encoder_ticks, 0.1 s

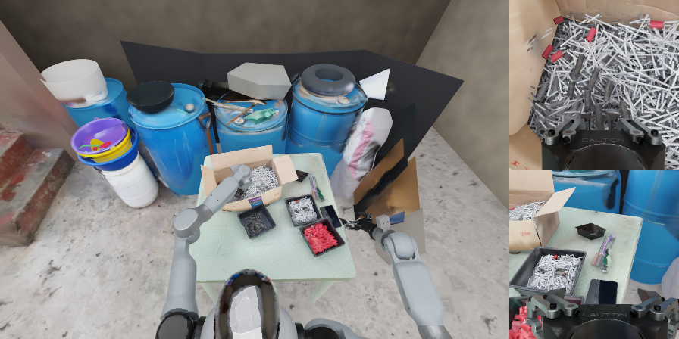R joints -97 10 72 99 67 -35 -26, 541 -444 192, 76 30 -58, 39 -92 3, 101. L joints 153 79 -124 -43 -156 23 -81, 714 128 55, 22 14 -96, 55 -84 1, 24. Camera -58 -20 1184, 66 4 -75, 6 -100 0
943,2158,2864,3174,2816,1651,1751,101,3791,2947,632,1556,273,2309,1122,24

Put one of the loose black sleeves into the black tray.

943,2158,2864,3174,2816,1651,1751,101,3796,2945,632,1557,274,2310,1130,0
